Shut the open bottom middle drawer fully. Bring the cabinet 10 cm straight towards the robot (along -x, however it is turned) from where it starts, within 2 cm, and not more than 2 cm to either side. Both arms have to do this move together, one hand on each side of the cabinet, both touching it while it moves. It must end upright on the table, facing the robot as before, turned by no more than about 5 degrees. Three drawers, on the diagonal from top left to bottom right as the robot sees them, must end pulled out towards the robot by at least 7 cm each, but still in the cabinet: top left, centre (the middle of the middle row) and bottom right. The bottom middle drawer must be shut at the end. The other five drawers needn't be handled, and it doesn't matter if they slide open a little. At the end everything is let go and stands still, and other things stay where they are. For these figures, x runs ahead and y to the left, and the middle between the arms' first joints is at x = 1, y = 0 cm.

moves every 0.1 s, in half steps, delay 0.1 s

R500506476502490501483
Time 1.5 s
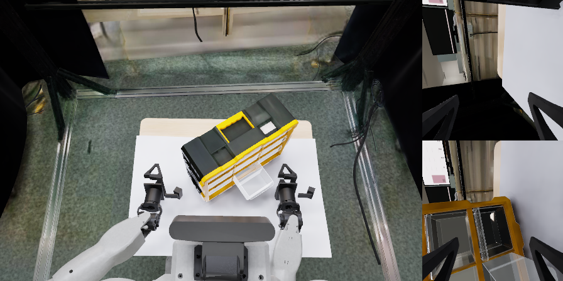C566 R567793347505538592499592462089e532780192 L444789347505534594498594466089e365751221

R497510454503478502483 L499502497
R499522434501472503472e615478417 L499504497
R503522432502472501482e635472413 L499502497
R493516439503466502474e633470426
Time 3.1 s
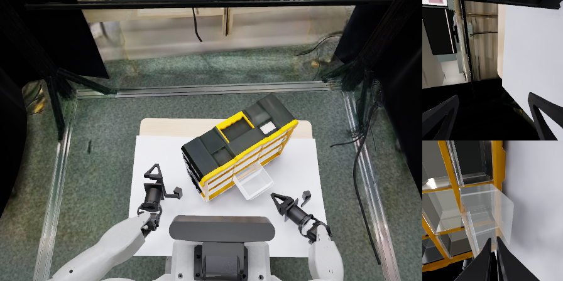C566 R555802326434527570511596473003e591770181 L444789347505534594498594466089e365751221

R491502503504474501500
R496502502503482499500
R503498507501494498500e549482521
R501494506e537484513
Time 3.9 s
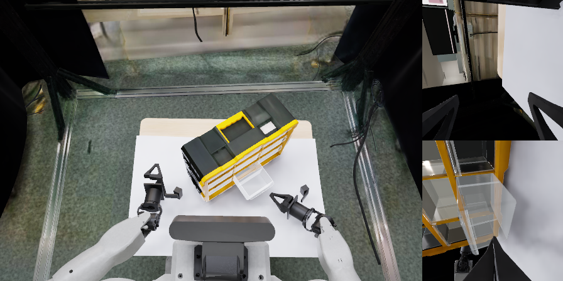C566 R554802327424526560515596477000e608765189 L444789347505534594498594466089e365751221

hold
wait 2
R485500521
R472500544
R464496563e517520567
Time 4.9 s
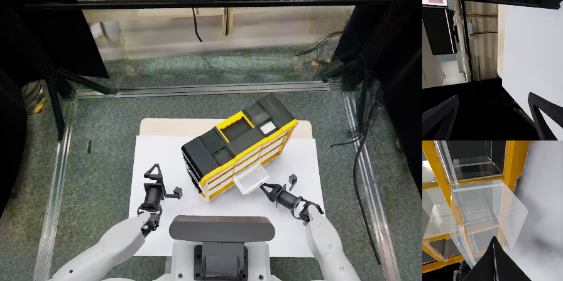C566 R544803338423526559514596477000e609770202 L444789347505534594498594466089e365751221

R478500543e501512544
R477490547e499514548
R474494552
R477496547
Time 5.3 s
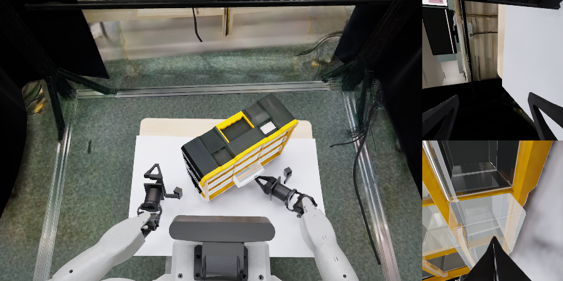C566 R539803346424526559514596477000e607774210 L444789347505534594498594466089e365751221

R483490542
R487494530
R489496524
R495496518
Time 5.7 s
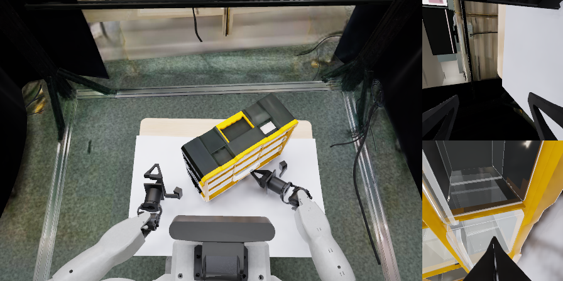C566 R536803352423526559515596477000e605776216 L444789347505534594498594466089e365751221

R500496510
R512498489
R525498471
R513484449510500507514
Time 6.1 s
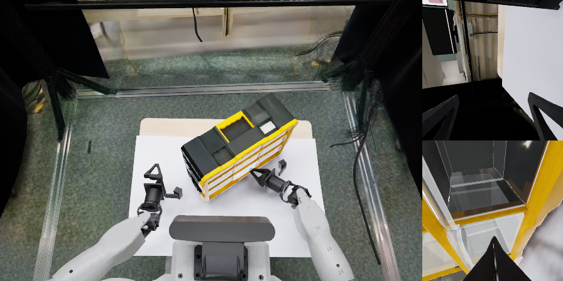C566 R536803353424525560514596477000e605776216 L444789347505534594498594466089e365751221

R494478431518498512508e517476436
R488488446513498509506e515480457
R483476454515496510500
R479446456524498514506
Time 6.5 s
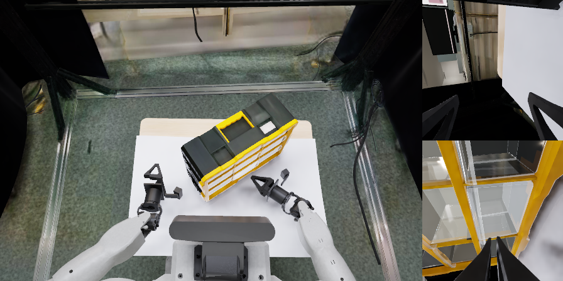C566 R535798342422512561506599488007e607773206 L444789347505534594498594466089e365751221

R473426462530498520513
R470430465531498521510
R468430469531498519511
R464424471530498520508
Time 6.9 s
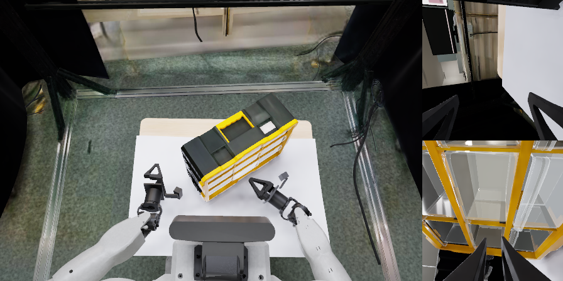C566 R531783336421488560493599511020e606772201 L444789347505534594498594466089e365751221

R464414471531498521511
R465414474531500521508
R466416472531498521511
R466418472531498521508
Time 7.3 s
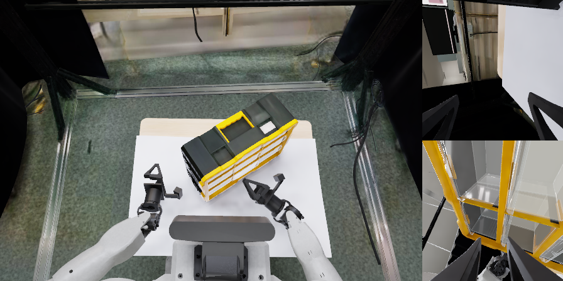C566 R525766330424463554478592532034e601774199 L444789347505534594498594466089e365751221

R470422477531500519510
R472424481529500518506
R484454491516500509500
R494484501
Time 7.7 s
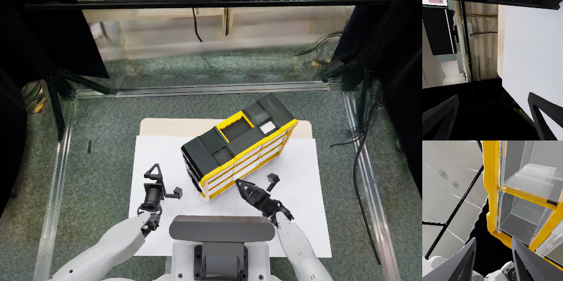C566 R519752325430444544466580549045e595777199 L444789347505534594498594466089e365751221

hold
hold
hold
R488490518
R476480535
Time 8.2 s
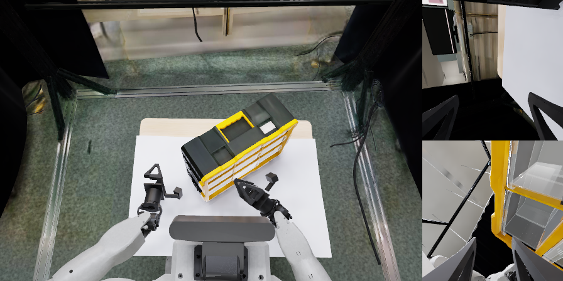C566 R518751325430443543466580550045e594778201 L444789347505534594498594466089e365751221

R472470544
R471468543
R482470529
R491472516
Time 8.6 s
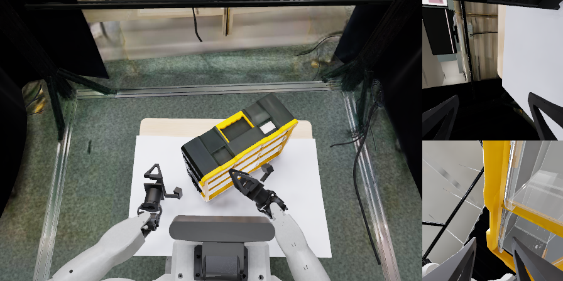C566 R513746333430444544468580551045e591781207 L444789347505534594498594466089e365751221

R495474504
R494474501
R511480476
R528492452
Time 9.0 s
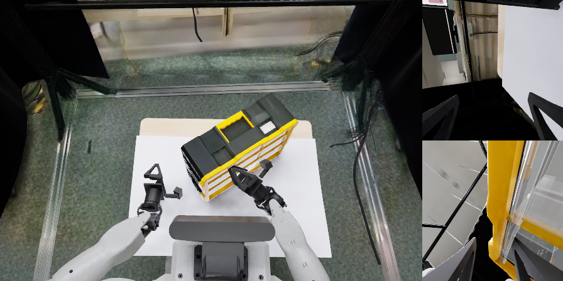C566 R512743335430444544468580550045e590782209 L444789347505534594498594466089e365751221

R541494433
R542494427
R526494452
R524494454
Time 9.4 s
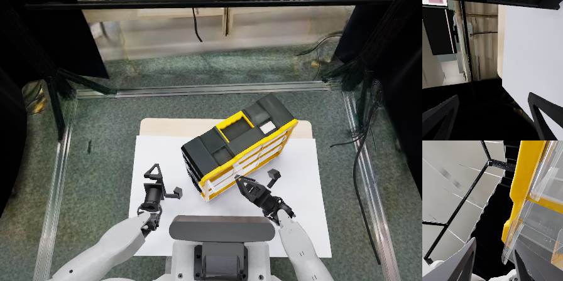C566 R519742324429445544468581550045e595777199 L444789347505534594498594466089e365751221

R532496449
R527514458e512476455
R519538476e498488474
R531542504497502501500
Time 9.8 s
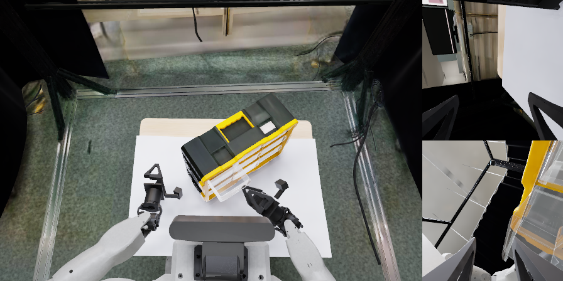C566 R524744316430443543467580551045e600771191 L444789347505534594498594466089e365751221

R552536519493504500500
R558532525493504500500
R553538529493502500500
R544538528494502501500
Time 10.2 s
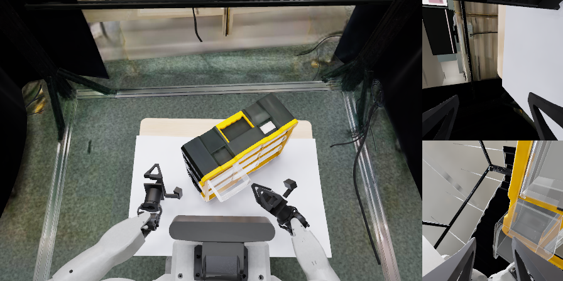C566 R534750320432444548469581550045e600771191 L444789347505534594498594466089e365751221

R531542536494504501500
R523544547493504503500
R519542550493504503500
R513540548494504501500
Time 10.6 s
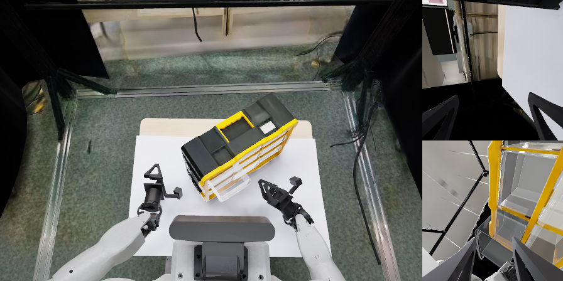C566 R540760328433447552471583547045e601772195 L444789347505534594498594466089e365751221

R508538544494504501500
R505534539
R505526532496502502500
R502514518
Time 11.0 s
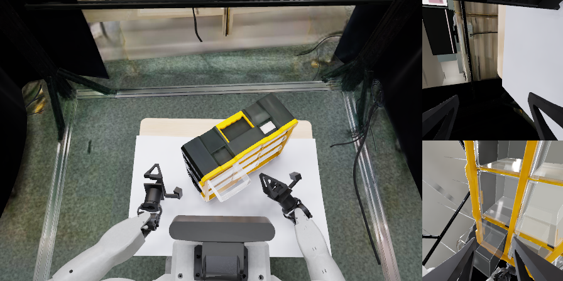C566 R542767336435449556472585545045e599775200 L444789347505534594498594466089e365751221

R501512513
R501514516
R502516518497500501500
R503508514
